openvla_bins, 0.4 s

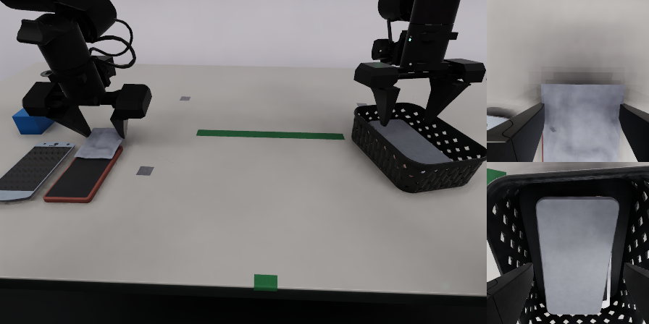R 277 -75 501, 2 88 47, 99 -8 12, 79. L -249 -53 533, -1 64 77, 100 3 -1, 63. Camera 302, 1 -81 -59

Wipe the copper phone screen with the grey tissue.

128 128 128 128 128 128 255 127 136 118 134 128 128 187
